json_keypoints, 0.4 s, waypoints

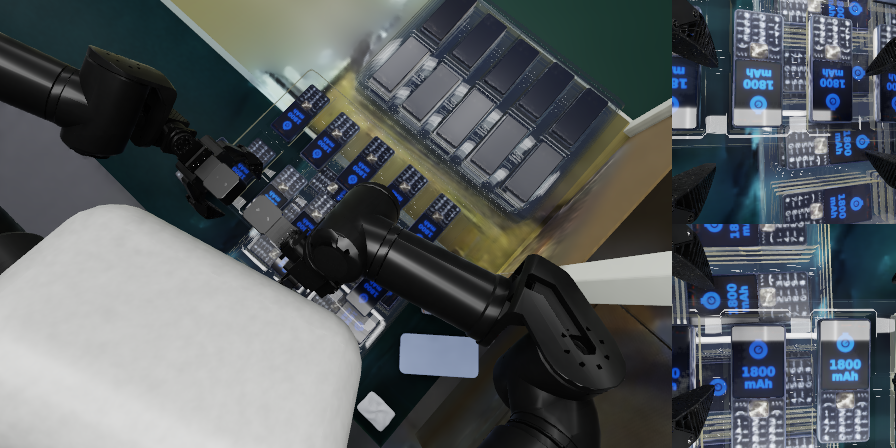R 201 60 67, 3 17 -99, 100 0 3, 92. L 196 237 76, 3 -34 -94, -100 0 -3, 92. Camera 183 -34 891, 13 12 -99, 69 -73 0
{"right": {"points": [197.7, 39.7, 185.2, 145.3, 59.7, 65.2, 257.3, 59.9, 68.6]}, "left": {"points": [192.5, 277.8, 189.2, 139.4, 237.6, 74.7, 251.7, 237.3, 77.9]}}

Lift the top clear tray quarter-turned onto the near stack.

{"right": {"points": [202.6, 33.4, 181.6, 147.0, 59.0, 64.1, 259.1, 59.1, 64.6]}, "left": {"points": [195.4, 279.4, 224.8, 144.2, 239.6, 109.3, 256.4, 239.7, 114.2]}}
